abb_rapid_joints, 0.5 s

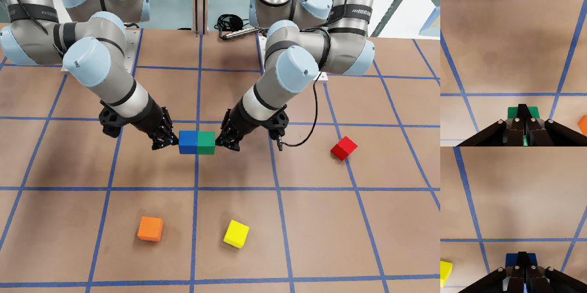R joints 98 -78 121 -137 -66 99, 456 -61 103, 0 42 -91, -100 -1 0, 0. L joints -98 -102 -121 -42 65 -100, 455 61 100, 0 -42 -91, 100 1 0, 0. Camera 816 17 706, -50 7 -86, 2 100 6
T_ROB_R: MoveAbsJ [98.4,-78.1,120.8,-137.5,-66.0,99.0], vmax, fine, tool0;
T_ROB_R: g_MoveTo 0.2;
T_ROB_L: MoveAbsJ [-98.2,-102.2,-121.1,-42.4,65.3,-99.6], vmax, fine, tool0;
T_ROB_L: g_MoveTo 0.0;

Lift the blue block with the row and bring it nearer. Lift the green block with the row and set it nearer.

T_ROB_R: MoveAbsJ [100.2,-87.5,132.6,-140.6,-65.9,100.8], vmax, fine, tool0;
T_ROB_R: g_MoveTo 0.0;
T_ROB_L: MoveAbsJ [-100.0,-92.7,-132.9,-39.2,65.3,-101.5], vmax, fine, tool0;
